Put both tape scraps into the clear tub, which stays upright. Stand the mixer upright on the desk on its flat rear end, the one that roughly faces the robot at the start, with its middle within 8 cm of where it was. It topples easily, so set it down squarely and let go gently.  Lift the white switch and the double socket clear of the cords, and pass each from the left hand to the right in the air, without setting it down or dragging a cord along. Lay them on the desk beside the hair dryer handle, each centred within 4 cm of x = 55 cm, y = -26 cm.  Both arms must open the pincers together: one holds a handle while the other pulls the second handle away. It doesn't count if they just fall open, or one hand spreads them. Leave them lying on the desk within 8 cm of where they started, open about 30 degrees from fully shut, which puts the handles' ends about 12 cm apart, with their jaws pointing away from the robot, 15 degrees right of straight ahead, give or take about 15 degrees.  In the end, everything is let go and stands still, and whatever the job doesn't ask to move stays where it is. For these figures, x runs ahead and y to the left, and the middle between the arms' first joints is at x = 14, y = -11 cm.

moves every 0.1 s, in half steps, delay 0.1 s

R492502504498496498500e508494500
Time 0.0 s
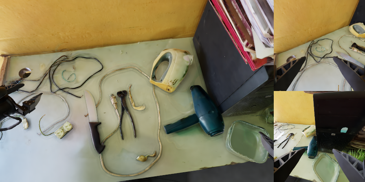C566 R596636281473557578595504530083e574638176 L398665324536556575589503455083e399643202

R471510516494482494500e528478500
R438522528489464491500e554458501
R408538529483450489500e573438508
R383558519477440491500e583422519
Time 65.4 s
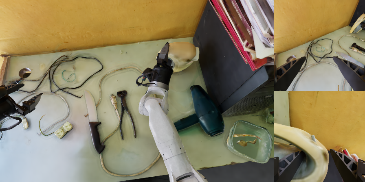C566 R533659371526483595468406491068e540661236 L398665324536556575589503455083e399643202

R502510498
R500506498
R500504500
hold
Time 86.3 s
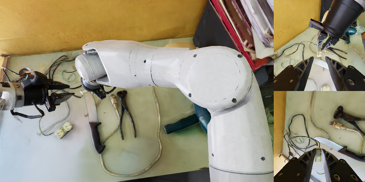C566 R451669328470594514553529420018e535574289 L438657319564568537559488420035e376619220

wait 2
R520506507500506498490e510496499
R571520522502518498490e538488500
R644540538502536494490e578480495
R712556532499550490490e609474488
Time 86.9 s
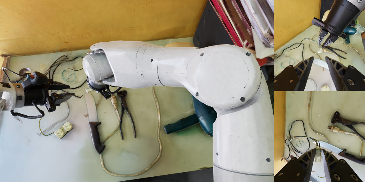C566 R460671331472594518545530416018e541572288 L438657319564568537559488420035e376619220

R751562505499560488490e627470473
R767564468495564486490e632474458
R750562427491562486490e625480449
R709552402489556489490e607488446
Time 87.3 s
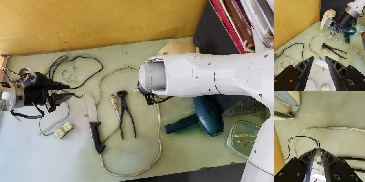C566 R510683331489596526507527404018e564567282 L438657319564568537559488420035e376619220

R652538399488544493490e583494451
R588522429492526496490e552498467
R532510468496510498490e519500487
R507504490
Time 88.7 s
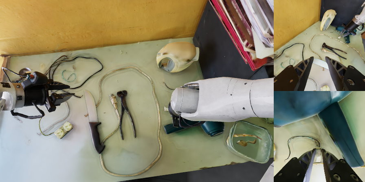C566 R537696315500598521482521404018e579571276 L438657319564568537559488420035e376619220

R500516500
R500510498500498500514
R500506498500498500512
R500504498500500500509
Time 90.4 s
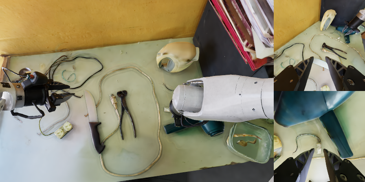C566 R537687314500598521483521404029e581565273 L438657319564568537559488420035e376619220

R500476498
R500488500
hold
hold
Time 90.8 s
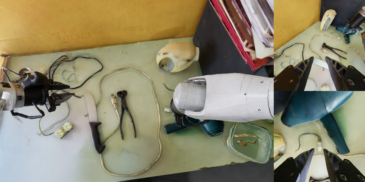C566 R537684313500598521483521404029e581562271 L438657319564568537559488420035e376619220

hold
L498508498e504506492
L494524492506496500500e512518473
L487546483512492499500e525532444
L478566467514490501500e539538420
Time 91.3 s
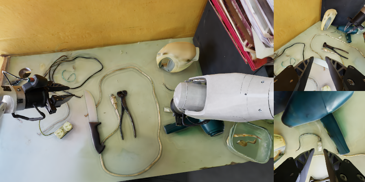C566 R537684313500598521482521404029e581562271 L437661318563566540560491421035e378622215

L469574454516488503500e554536399
L460576438517484509500e567524384
L451574423513482515500e577506379
L449566413511484517500e581488383
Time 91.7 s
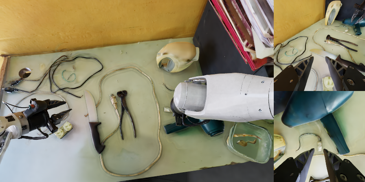C566 R537684313500598521482521404029e581562271 L429676308554564554568504427035e390628194

L449556409507486520500e582474395
L453544413503490522500e575466413
L464528428501494518500e560468436
L477514455501496512500e538478464
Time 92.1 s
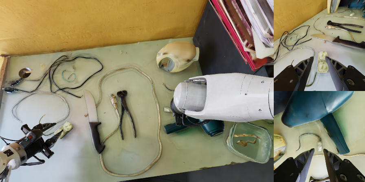C566 R537684313500598521482521404029e581562271 L419687290540568562572518433035e405624175

L491504482e515488485
L498500496
hold
hold
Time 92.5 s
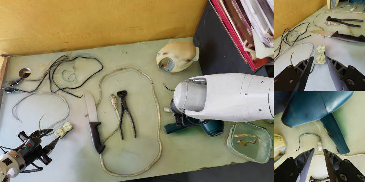C566 R537684313500598521482521404029e581562271 L418688286536569562572521434035e410622171

hold
L500512504500498500514
L505524510500498500514
L507532512500498500508
L505534512
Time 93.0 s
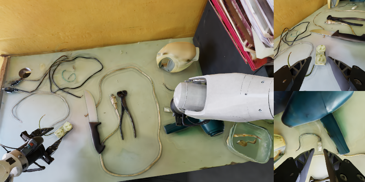C566 R537684313500598521482521404029e581562271 L418691288536569563573521435049e409623172

L505532510
L505528510
L504520508
L502516508
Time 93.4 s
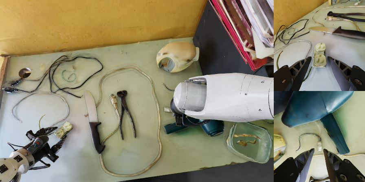C566 R537684313500598521482521404029e581562271 L419697290535569563573521435049e409627174

L500508504500500500460
L500502502500500500460
L500500500500500500465
L500500500500500500468
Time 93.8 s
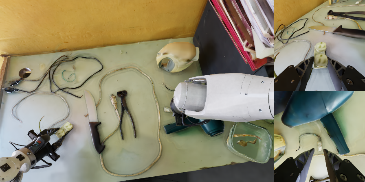C566 R537684313500598521482521404029e581562271 L420698290535569563573521435033e409628175

L500500500500500500468
L500500500500500500468
L500490500
L498480500
L500446500
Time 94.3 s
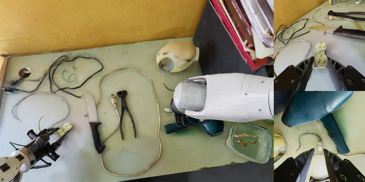C566 R537684313500598521482521404029e581562271 L419697290535569563573521436033e409627175

L502416500
L504442502
L504482500
hold
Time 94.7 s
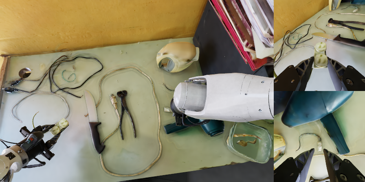C566 R537684313500598521482521404029e581561271 L419686291535569563573522436033e408624173

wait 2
R471480512502496504500e484486503
R394426532511484511500e448452507
R304368540519470519500e402414504
R250342505521460521500e367394488
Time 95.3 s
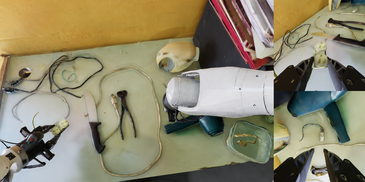C566 R522674317493597525487524404029e574555271 L420686290535569563573521435033e409624173

R253358454517456517500e358398468
R301400423511460511500e373420457
R380448435504474504500e416452465
R454482471502488500500e463480482
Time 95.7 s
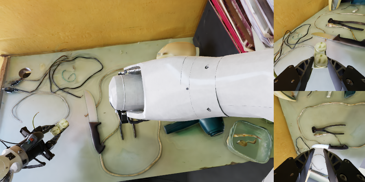C566 R478650307475593528509531406029e550538266 L420686290535569563573521435033e409624173

R492496496
hold
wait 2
L515494511502504496490e492506508
L554480537509518489490e474524532
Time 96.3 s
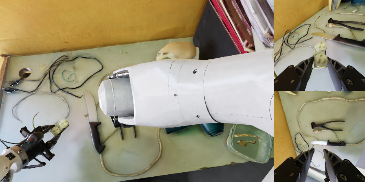C566 R475648305474592528512532406029e546536264 L420686290536569563573521435033e407625174

L602458566517538483490e450542565
L635438576521552481490e431548596
L642426570523560483490e425540617
L633424548521564489490e425524627
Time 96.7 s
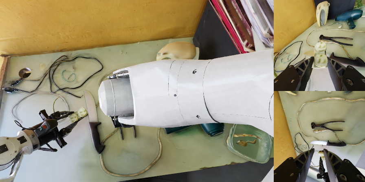C566 R475648305474592528512532406029e546536264 L443676303562556555554521418033e398631188

L606432528518560497490e433504624
L577446514514550503490e444488609
L547462507510538505490e459482585
L522480505506522506490e477486551
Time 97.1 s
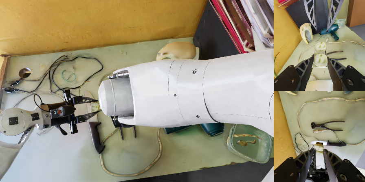C566 R475648305474592528512532406029e546536264 L463663307581549532518530406033e385632210

L506494504504508502490e491494521
hold
hold
hold
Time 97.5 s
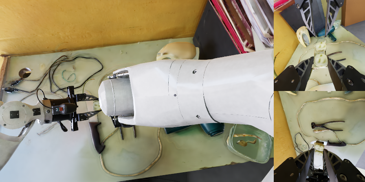C566 R475648305474592528512532406029e546536264 L466661308582549528512533406033e382631216

hold
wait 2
R498510502500500500521
R496516504500498500521
R496518504500498498511
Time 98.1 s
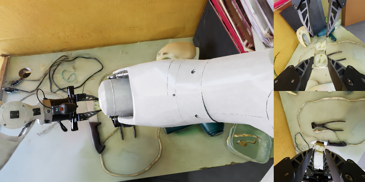C566 R475649306474592528513532406043e545536265 L465661308582549528512533406033e382630216

R496518504
R496518502
R498516502
R498514502
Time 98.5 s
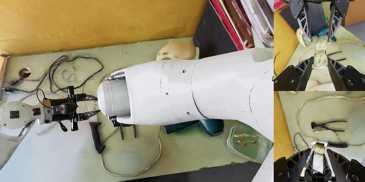C566 R474652307474592528514533406049e543538267 L465661308582549528512533406033e382630216

R498514502
R496512502
R496510502
R498510502498498500500
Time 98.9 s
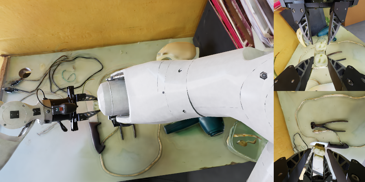C566 R473654307474592528514532406049e542539268 L465661308582549528512533406033e382630216

R500510500
R500508500
R498508500
R498508500
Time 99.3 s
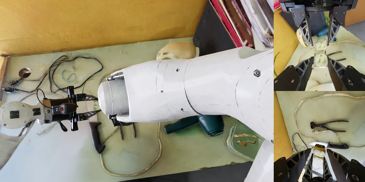C566 R473656308474593527514532406049e542540269 L465661308582549528512533406033e382630216

R498508500
R498506500
R498506500
R498508500
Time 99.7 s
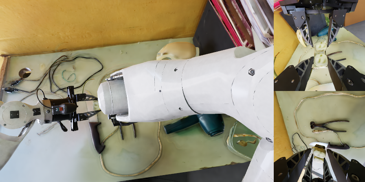C566 R473657308474593527514532406049e541541270 L465661308582549528512533406033e382630216

R498508500
R498508500
R498506500
R498506500
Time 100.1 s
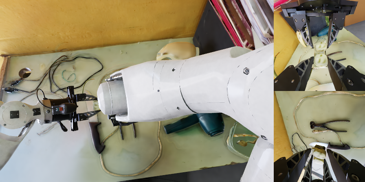C566 R472658308474593527514532406049e541541271 L465661308582549528512533406033e382630216

R498506500
R500506500
R500504500500500500460
R500504500500500500460
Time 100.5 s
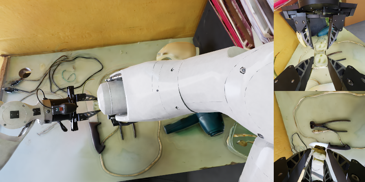C566 R472659309474593527515532406042e540542271 L465661308582549528512533406033e382630216

R500502500500500500464
R500502498500500500467
R500502498500500500467
R500502498500500500467
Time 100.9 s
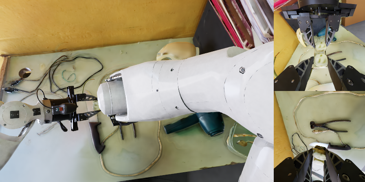C566 R472659309474593528514532406033e540542271 L465661308582550528512533406033e382630216

hold
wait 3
L500498500500500500518
L500498500500500500518
L500500500500500500515
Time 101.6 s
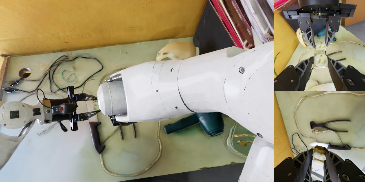C566 R472659308474593528515532406033e540542271 L465661308582549528512533406041e382630216

hold
hold
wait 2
L482490495
L465480490
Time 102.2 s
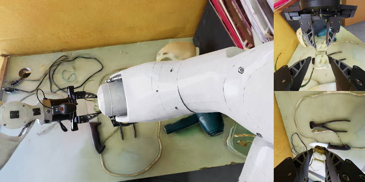C566 R472659308474593527515532406033e540542271 L465661308582550528512533406049e382630215

L475484491
L469468488
L455446481
L469462490
